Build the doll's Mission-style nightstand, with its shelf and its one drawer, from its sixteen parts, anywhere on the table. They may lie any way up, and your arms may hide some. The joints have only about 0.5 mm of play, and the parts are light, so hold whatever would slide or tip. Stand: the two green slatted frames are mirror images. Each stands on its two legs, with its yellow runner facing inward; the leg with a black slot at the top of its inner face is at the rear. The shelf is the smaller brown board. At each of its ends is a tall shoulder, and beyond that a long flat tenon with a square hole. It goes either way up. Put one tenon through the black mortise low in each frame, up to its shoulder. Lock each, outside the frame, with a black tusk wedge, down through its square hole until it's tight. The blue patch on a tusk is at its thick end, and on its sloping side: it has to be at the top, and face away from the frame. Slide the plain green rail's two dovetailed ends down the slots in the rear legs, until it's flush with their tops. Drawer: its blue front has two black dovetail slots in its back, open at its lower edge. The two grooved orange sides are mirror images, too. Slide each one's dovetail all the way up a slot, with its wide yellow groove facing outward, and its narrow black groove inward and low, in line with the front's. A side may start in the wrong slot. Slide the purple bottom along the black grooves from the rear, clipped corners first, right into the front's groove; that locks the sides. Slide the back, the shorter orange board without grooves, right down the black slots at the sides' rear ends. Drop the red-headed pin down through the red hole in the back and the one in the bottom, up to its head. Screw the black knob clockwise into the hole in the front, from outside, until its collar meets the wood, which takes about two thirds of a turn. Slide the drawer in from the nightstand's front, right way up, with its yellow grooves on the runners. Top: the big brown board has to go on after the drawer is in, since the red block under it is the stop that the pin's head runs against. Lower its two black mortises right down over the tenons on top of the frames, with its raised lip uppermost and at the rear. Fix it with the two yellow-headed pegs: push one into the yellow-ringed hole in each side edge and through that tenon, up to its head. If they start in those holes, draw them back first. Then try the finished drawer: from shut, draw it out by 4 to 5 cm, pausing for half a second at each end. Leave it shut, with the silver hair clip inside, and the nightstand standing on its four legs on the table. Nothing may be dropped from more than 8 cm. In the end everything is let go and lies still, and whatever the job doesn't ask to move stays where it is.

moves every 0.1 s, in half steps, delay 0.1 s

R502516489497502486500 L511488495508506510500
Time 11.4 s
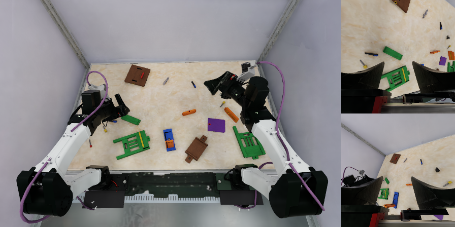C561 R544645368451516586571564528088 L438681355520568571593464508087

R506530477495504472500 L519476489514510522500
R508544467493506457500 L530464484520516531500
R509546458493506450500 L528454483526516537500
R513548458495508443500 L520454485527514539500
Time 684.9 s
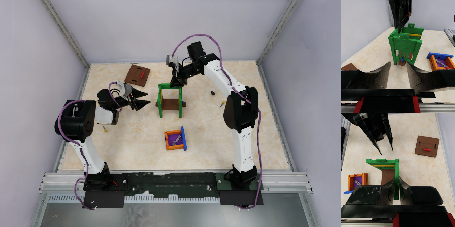C561 R497671385414551502504503600010 L471681375594497534534502406048

R504510493
R503506495
R504508493
R504506493
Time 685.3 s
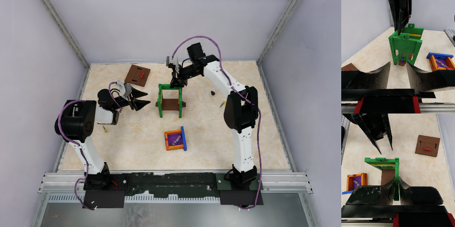C561 R497672385414551502504503600010 L471681375594497534534502406048

R504506493
R503506495
R503506495
R503506495
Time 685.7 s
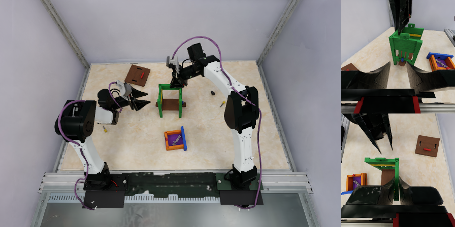C561 R498672385414550502504502600010 L471681375594497534534502406048

R502506497
R501506498
R501506498
R501506498
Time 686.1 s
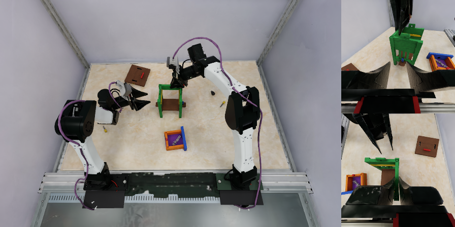C561 R498672385413550503504501600010 L471681375594497534534502406048

R501506498
R501506498
R501506498
R501504498
R501504498
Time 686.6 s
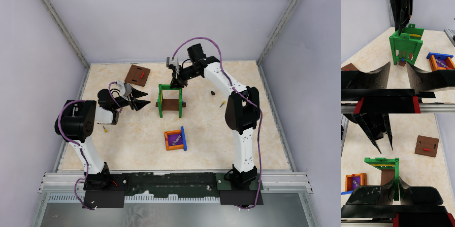C561 R498672385414551503504500600010 L471681375594497534534502406048

R502504497
R501502498
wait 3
R501502498500500500514
R500500500500500500510
R500500500500500500509
R497490501
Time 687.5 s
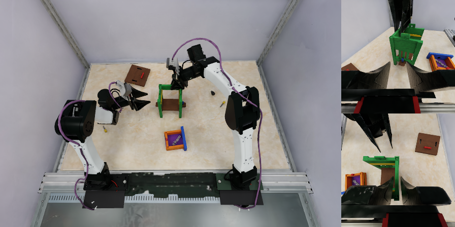C561 R498674385415552504505501600020 L471681375594497534534502406048

R496490499
R496490499
R496480499
R496472499
R496456499
R497442501
R495432504504498505500
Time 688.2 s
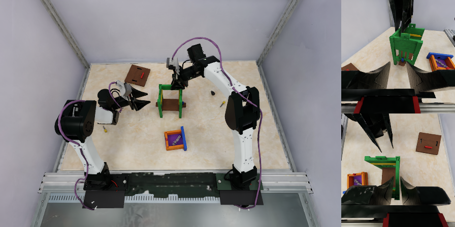C561 R499671384415553503505502600019 L471681375594497534534502406048

R495432504504498505500
R494454501
R494476501
R494496501
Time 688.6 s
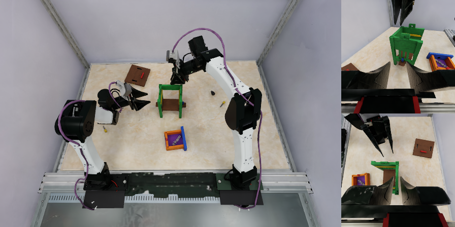C561 R499663384415552504505500600019 L471681375594497534534502406048

R493498503
R493496507
R492494509
R492494509
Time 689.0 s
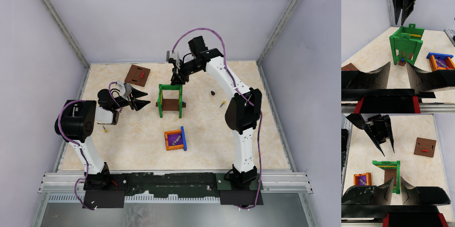C561 R499663384415553503505502600019 L471681375594497534534502406048

R493494507
R493494503
R494492501
R494492501
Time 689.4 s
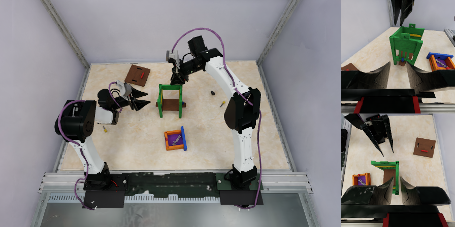C561 R498663385415552504505501600019 L471681375594497534534502406048

R494492501
R496494502
R497496501
hold
hold
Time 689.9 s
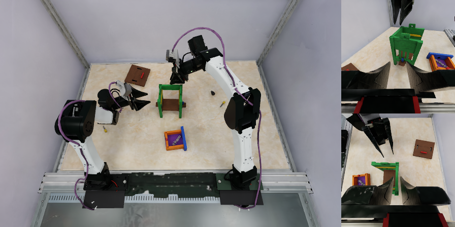C561 R498662385414551503504500600019 L471681375594497534534502406048

hold
hold
R512490501498502499521
R523480501498502499521
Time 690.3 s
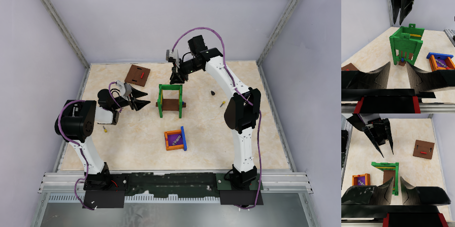C561 R498662385414551503504500600022 L471681375594497534534502406048

R532470500498502499515
R538468494
R571460495496508499500
R599452496496516499500
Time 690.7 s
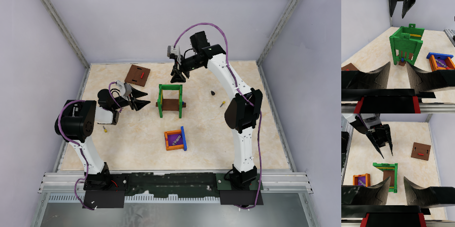C561 R500657386413550505504498600040 L471681375594497534534502406048

R614464499498528503500
R618464497504536505500
R590462488507532507500
R578464506517536511500
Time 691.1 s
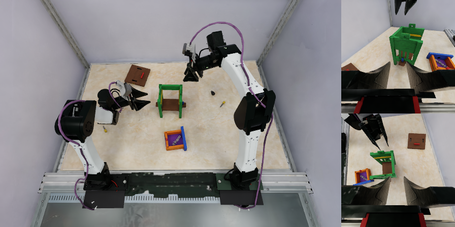C561 R519657387415550516520503598040 L471681375594497534534502406048

R572480519519542511500
R558498517512536508500
R568502528513542509500
R577502540517550507500
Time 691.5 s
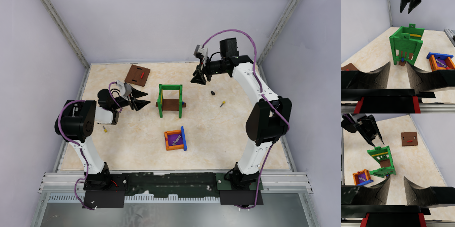C561 R525657386415545528532501595040 L471681375594497534534502406048

R588522535516558508500
R593522538518564509500
R590520546522564510500
R588522549525566509500
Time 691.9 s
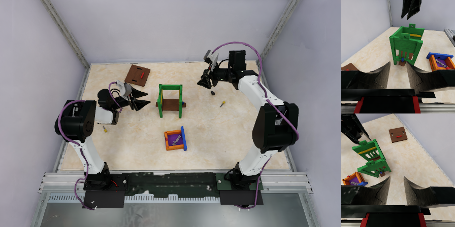C561 R535666388421541546552502586040 L471681375594497534534502406048

R566502545522552507500
R568506543522552507500
R570504542523554508500
R564508533520548506500
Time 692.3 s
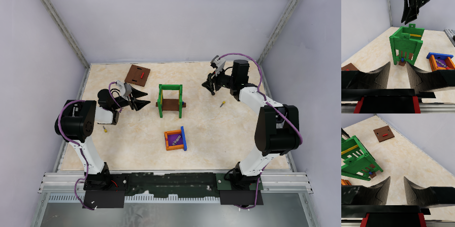C561 R543673392432536564568500573040 L471681375594497534534502406048

R569522530517550507500
R571524538520554506500
R567528533517550507500
R568550531513552509500
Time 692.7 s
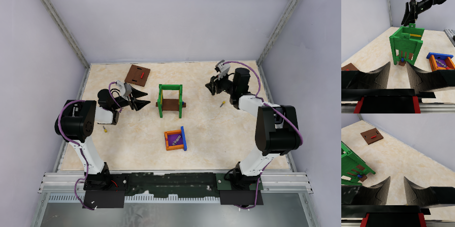C561 R550680395445529578581499558040 L471681375594497534534502406048

R573558532513552509500
R566548527514548507500
R563546525513544506500
R555530522516540506500
